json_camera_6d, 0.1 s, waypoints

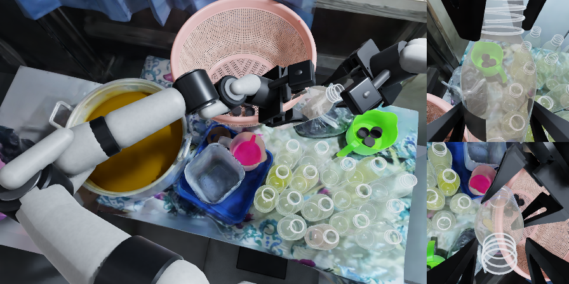R 228 -93 563, -49 25 84, -59 -80 -11, 47. L 186 -77 630, 87 18 46, -4 95 -30, 60. Camera 919, -10 -31 -95
{"right": {"position": [0.228, -0.093, 0.563], "rotation": [-0.639, 0.551, -0.537, -0.593, -0.797, -0.112], "gripper": 0.047}, "left": {"position": [0.186, -0.077, 0.630], "rotation": [0.496, -0.245, -0.833, -0.036, 0.953, -0.301], "gripper": 0.060}}

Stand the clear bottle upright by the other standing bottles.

{"right": {"position": [0.227, -0.092, 0.564], "rotation": [-0.636, 0.554, -0.537, -0.602, -0.792, -0.105], "gripper": 0.033}, "left": {"position": [0.185, -0.078, 0.631], "rotation": [0.496, -0.245, -0.833, -0.035, 0.953, -0.301], "gripper": 0.055}}
